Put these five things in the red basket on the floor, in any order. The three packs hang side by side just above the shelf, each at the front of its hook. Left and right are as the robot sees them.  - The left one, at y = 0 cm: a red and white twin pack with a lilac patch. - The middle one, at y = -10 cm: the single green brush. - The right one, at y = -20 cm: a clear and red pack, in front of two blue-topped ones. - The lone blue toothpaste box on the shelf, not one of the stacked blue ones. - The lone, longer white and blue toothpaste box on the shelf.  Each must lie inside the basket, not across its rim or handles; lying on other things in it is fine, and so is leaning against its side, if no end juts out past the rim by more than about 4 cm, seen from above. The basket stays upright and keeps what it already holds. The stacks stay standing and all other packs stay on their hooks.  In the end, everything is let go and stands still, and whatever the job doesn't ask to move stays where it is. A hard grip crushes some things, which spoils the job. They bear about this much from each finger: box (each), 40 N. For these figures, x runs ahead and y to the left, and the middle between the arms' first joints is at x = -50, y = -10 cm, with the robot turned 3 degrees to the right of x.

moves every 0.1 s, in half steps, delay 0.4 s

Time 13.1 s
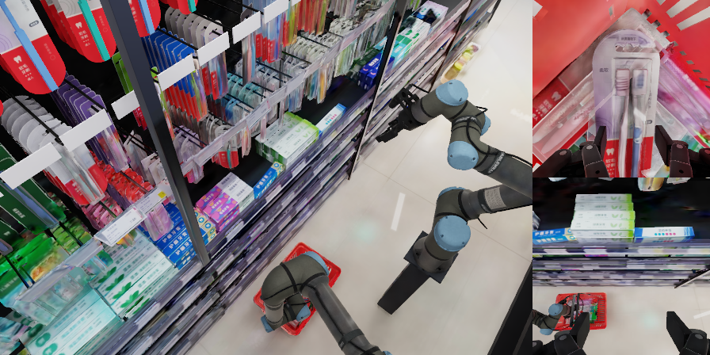C554 R605750476462587531565501576088 L532998400505600506488495599059

L496486497500504502500
L495470493500506502500
L486432487499514504500
L483406485499520504500
L472372475499534504500
L467356469497544506500
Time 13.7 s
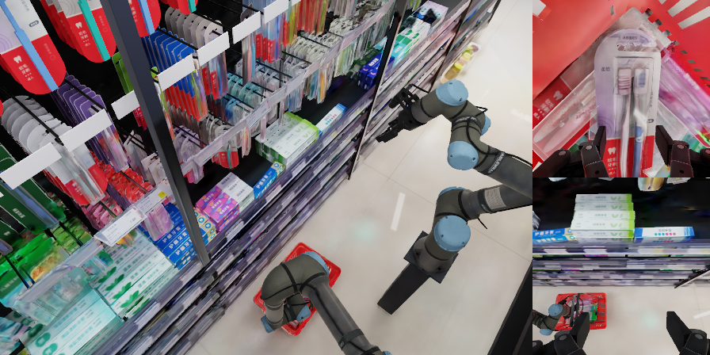C554 R605750476462587531565501576088 L532998400506600506488495599060

L458344462497556506500
L459344460497560508500
L471340470497548506500
L484336485497534504500
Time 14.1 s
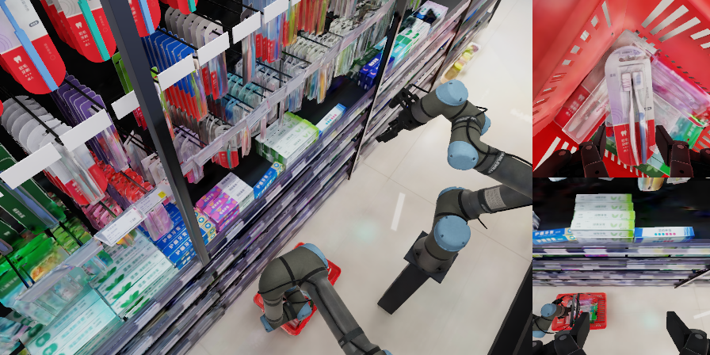C554 R605750476462587531565501576088 L529980396504600504505496600060

L499334506499518504500
L508336514501512506500
L518336524504506513491
L522336526507504518491
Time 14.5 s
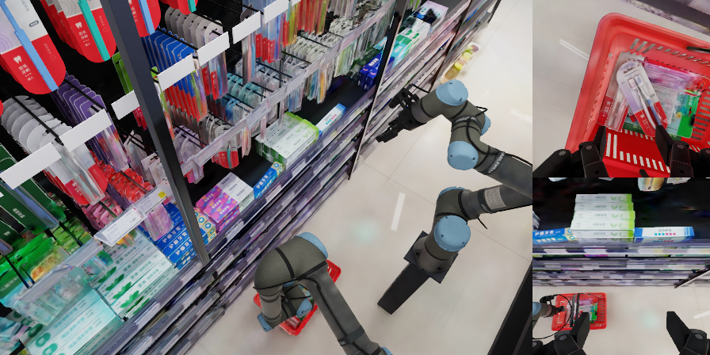C554 R605750476462587531565501576088 L523951389501600501537499593060

L526338535512502523492
L528340538515502527500
L531340540515502531500
L529340540515502531500
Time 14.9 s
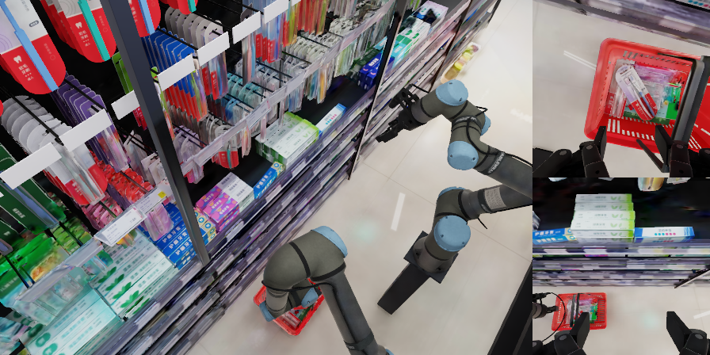C554 R605750476462587531565501576088 L525921391496600502544500590055

L525340543517502532500
L523340543517502532500
L516338546516500534500
L511338549516498534500
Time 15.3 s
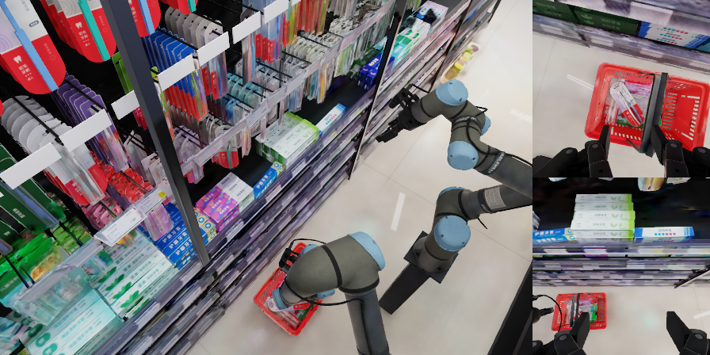C554 R605750476462587531565501576088 L530892398479597511545500589051

L502338553516498534500
L498338555516498534500
L489338557516498535500
L485340558516498535500
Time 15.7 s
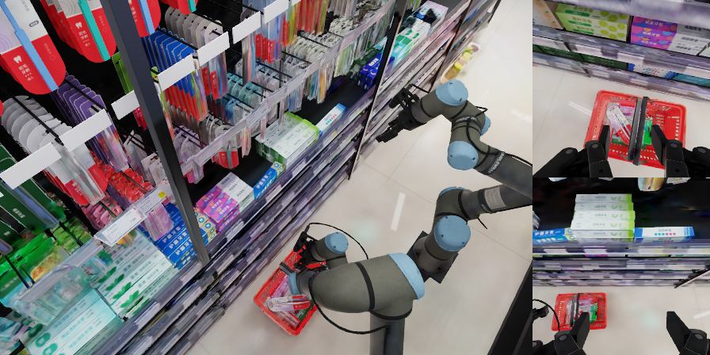C554 R605750476462587531565501576088 L534863406460589520546500589051

L479340559516496535500
L477340559516496534500
L475340560516494534500
L475342560516496534500
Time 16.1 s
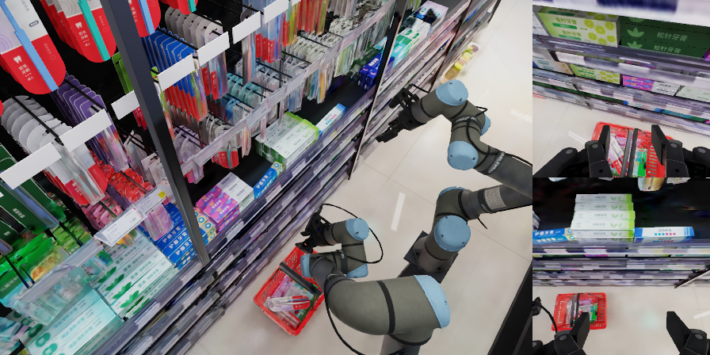C554 R605750476462587531565501576088 L534834416442576528544501590051

L475340560516496535500
L475344558516496535500
L475342560516494535500
L475344558516494535500
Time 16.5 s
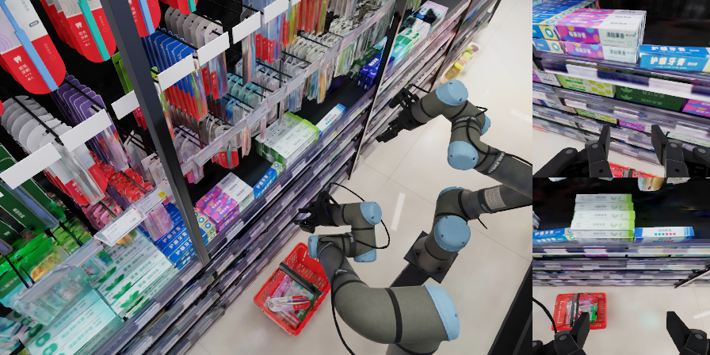C554 R605750476462587531565501576088 L529806427426559533541501591051

L470346562516496535500
L464350564516496534500
L444364573515496531500
L427376576513496531500
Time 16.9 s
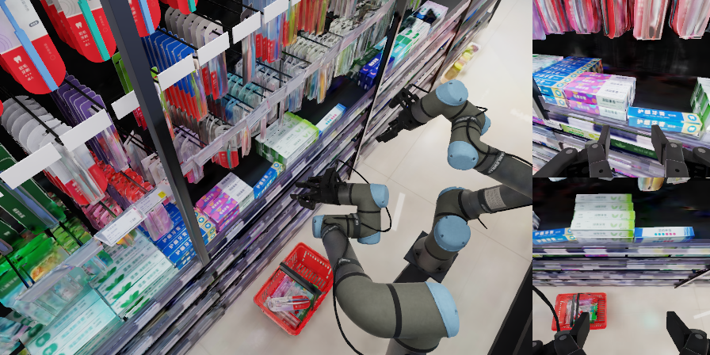C554 R605750476462587531565501576088 L525781436415540535539501592051

L419406573509498526500
L423426565508500522500
L440456548506500513500
L455470532502500511500
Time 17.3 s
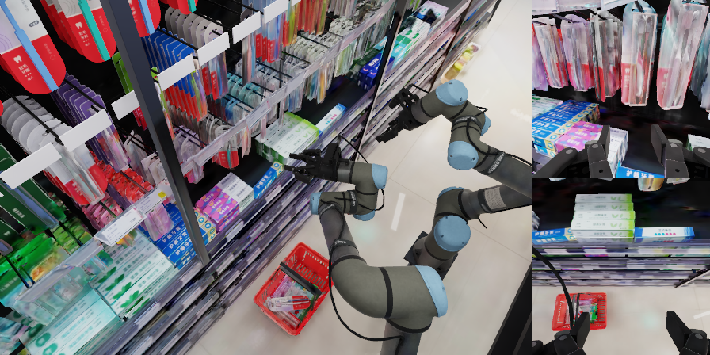C554 R605750476462587531565501576088 L519753448408517536536500593051

L479488514
L491494506
hold
hold
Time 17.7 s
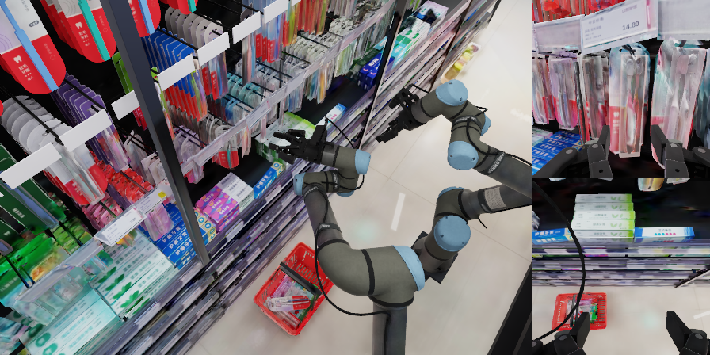C554 R605750476462587531565501576088 L504738461407501536536500593051

L487500506502502502500
L475500512503506505500
L451502523504510509500
L435502531506514511500
L431502532504510511500
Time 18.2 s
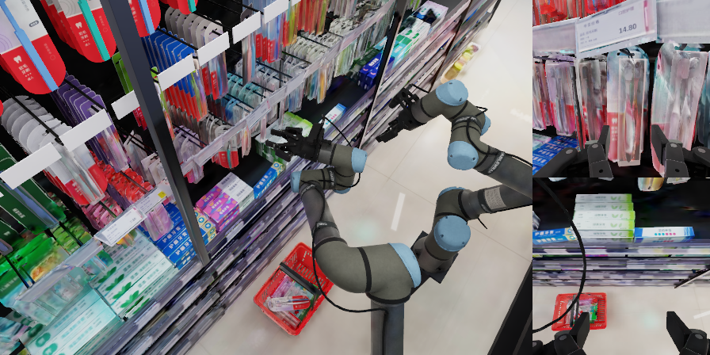C554 R605750476462587531565501576088 L502737462407500536536500593051

L438498527503508507500
L453496522
L460496517
L480498510500500500460
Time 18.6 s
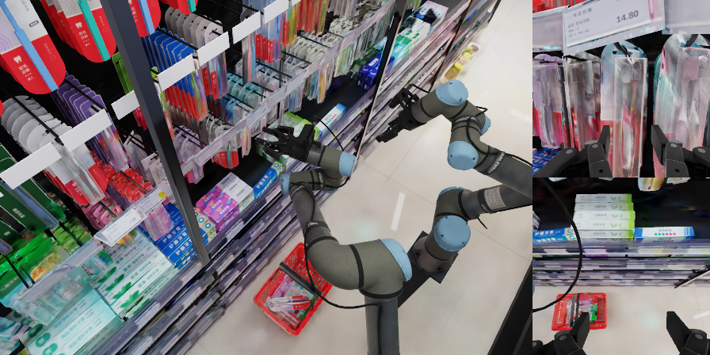C554 R605750476462587531565501576088 L495737466409495541541500591051

L491500504500500500460
L500500502500500500460
L500500500500500500467
L500500500500500500467
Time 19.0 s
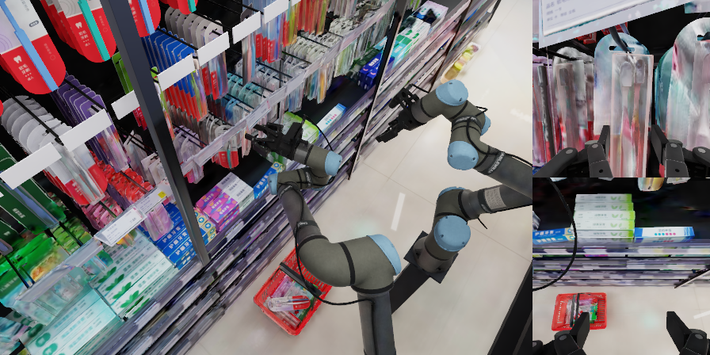C554 R605750476462587531565501576088 L485737470410491544544500590050

L500500500500500500467
hold
L500496500
L500494500
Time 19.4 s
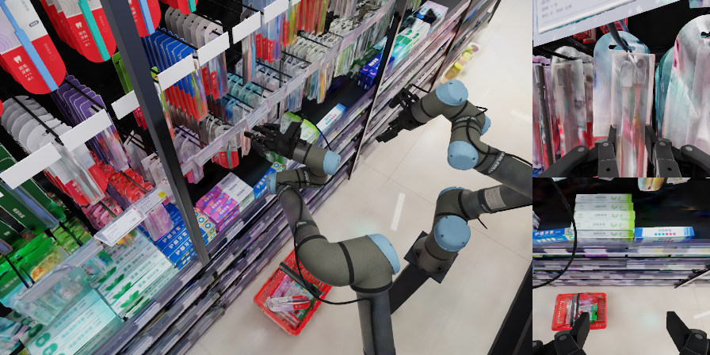C554 R605750476462587531565501576088 L484737471410491544544500590034

L505494495500504500490
L510492490500510500490
L515494484502516500490
L517494483502518500490
L517494483502518500490
L517490483500516500490
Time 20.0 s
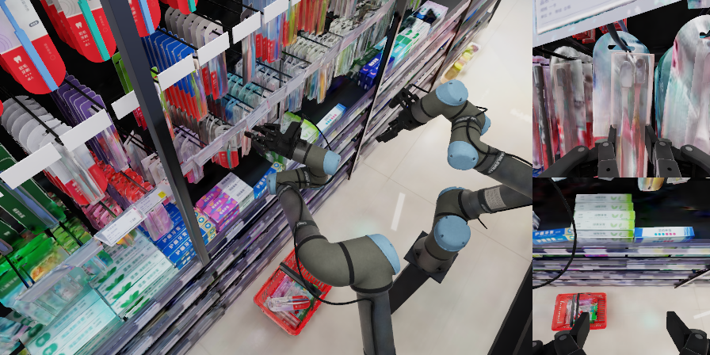C554 R605750476462587531565501576088 L484737471411492544544500590034

L517486483500516500490
L517484483500516500490
L517484483500514500490
L515486484502512500490
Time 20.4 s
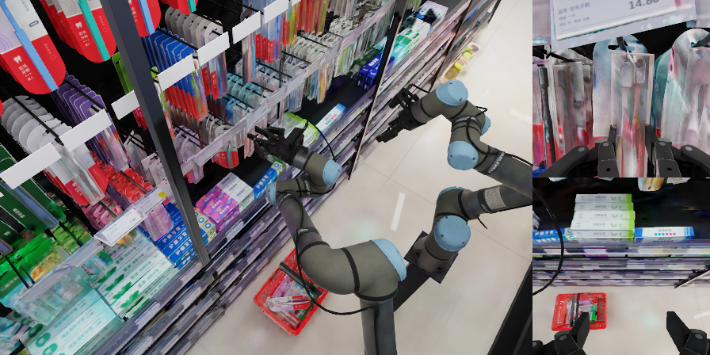C554 R605750476462587531565501576088 L488736468416491553554500584034

L517486483502510500490
L517486483502510500490
L517488483
L515492484
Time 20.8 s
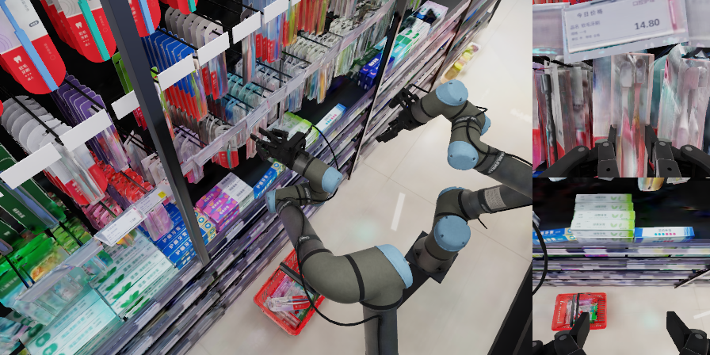C554 R605750476462587531565501576088 L491734465422492562562500578034

L510496490
L505496493
L500496498
hold
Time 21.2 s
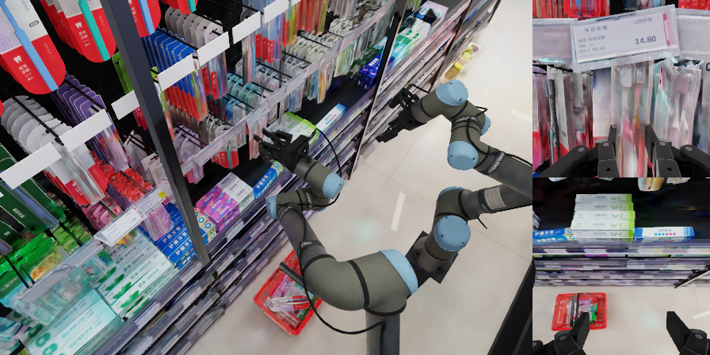C554 R605750476462587531565501576088 L494733462425491566566500575034

hold
hold
hold
L502514498
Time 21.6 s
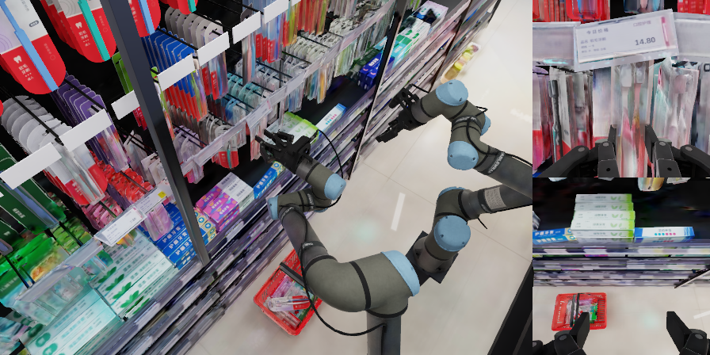C554 R605750476462587531565501576088 L495732461425491566566500575034

L503530496
L507560495
L509576496
L526566480494500497490
L543548465493500495490
L572542438488498488490
L588550423485498483490
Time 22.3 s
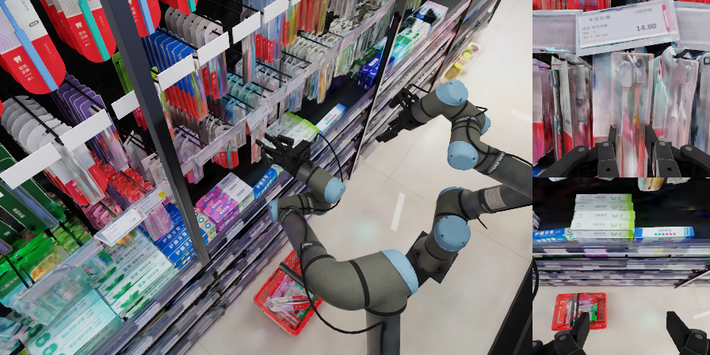C554 R605750476462587531565501576088 L496736461425491566566499575034

L591584415477496471490
L584610420472496464490
L575634426469492460490
L570638428468492462490
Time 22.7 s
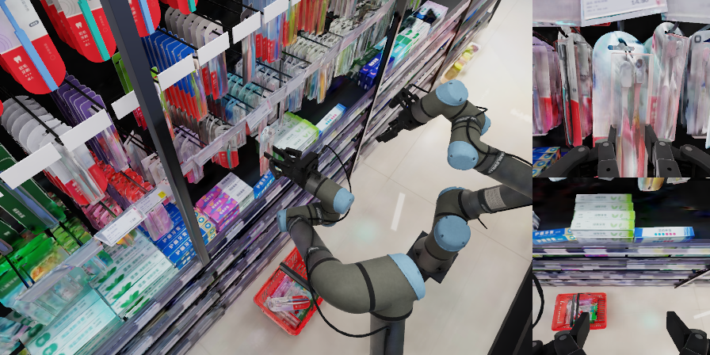C554 R605750476462587531565501576088 L505748453425498566566500575034

L555648433470492462490
L542652437472494462490
L522660445474494465490
L511662449476494467490
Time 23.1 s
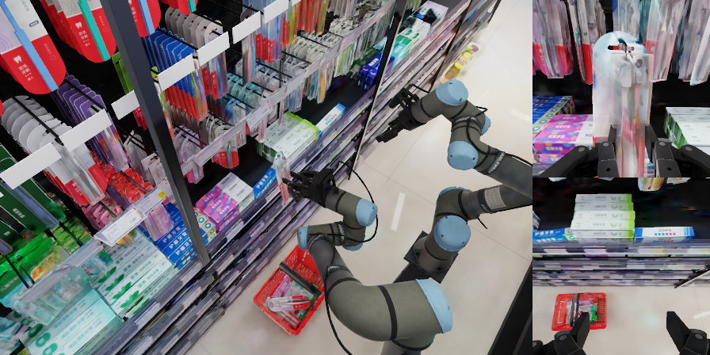C554 R605750476462587531565501576088 L520767439425526561563499578034

L501666451480494468490
L499668453480494468490
L497668453480494468490
L497668453480494468490
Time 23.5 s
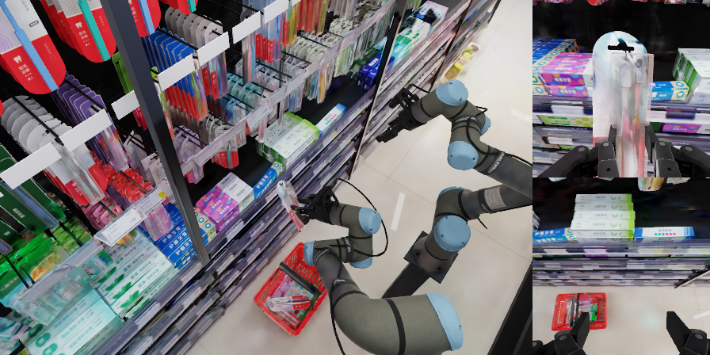C554 R605750476462587531565501576088 L527791429431550553560498580034

L497668453480494468490
L499668453480494468490
L499666453480494468490
L499666453480494468490
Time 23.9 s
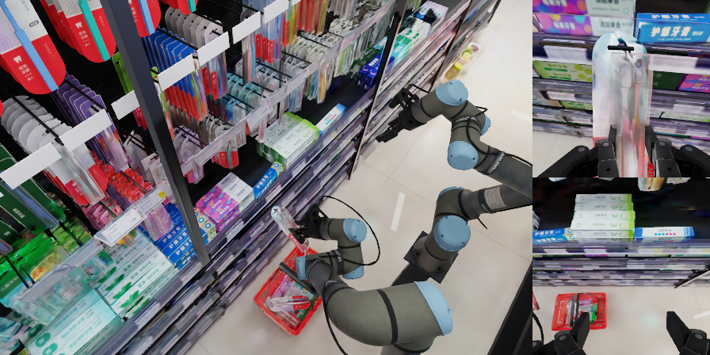C554 R605750476462587531565501576088 L527825420443571541556497583034

L497666453480494468490
L499666453480494468490
L499666451480494468490
L499664453479494470490
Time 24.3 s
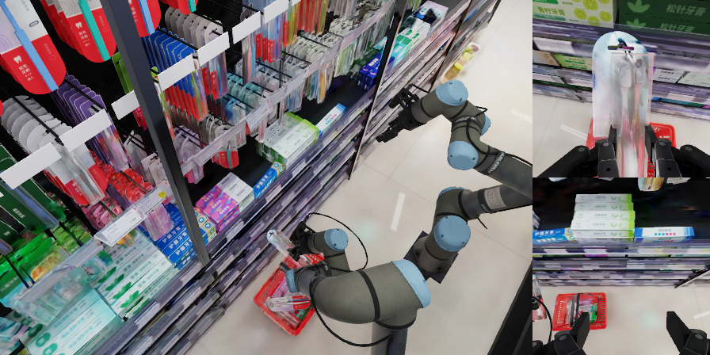C554 R605750476462587531565501576088 L526855411458586530552496585034

L497662453479494470490
L498660455481494470490
L499640459483496472490
L500620465486496477490
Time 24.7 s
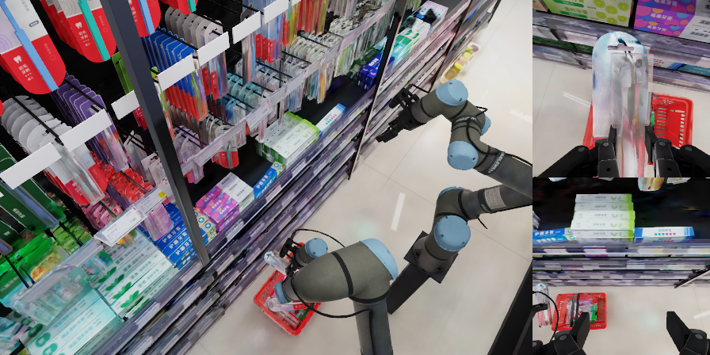C554 R605750476462587531565501576088 L526884403475595517548497588034

L499586473489498482490
L500568478492498486490
L500534488495498493490
L503516494
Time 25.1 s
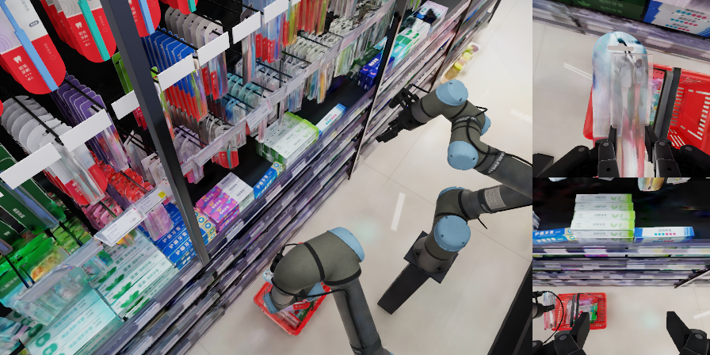C554 R605750476462587531565501576088 L525912396492600505545499589034

L502502498
hold
hold
hold
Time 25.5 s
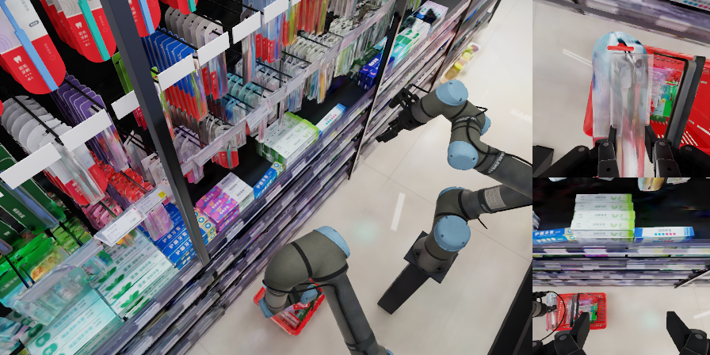C554 R605750476462587531565501576088 L525922393500600501544500590034

L499518496
L497534493
L492570490500498498490
L490594490500496498490
L488630488502490498490
L490646490502488498490
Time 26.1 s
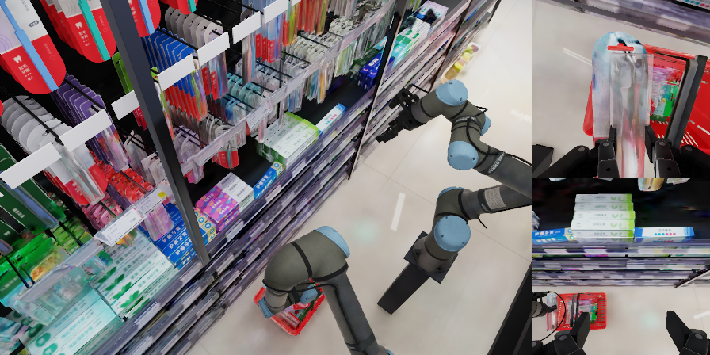C554 R605750476462587531565501576088 L525924392500600500543500590034

L499648506503472496490
L510638524503462494490
L521628540503450494490
L527624544503448494490
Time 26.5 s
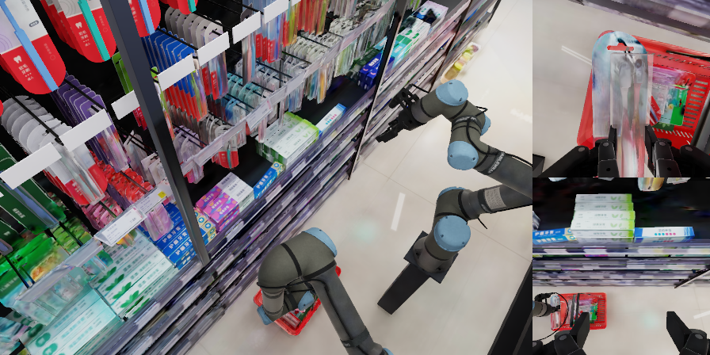C554 R605750476462587531565501576088 L523938391500600501541499591034

L525612539503454494490
L523602529503464494490
L520590522501474494490
L519584518501478496490
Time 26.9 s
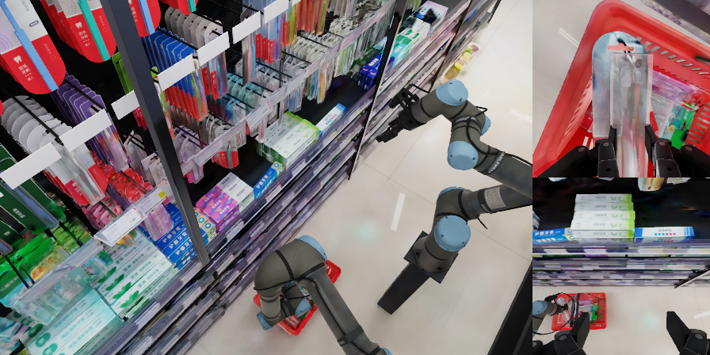C554 R605750476462587531565501576088 L524967395503600503516496599034

L514568513501484496490
L513554508500488498490
L507528505500492498520
L504514501500496500520
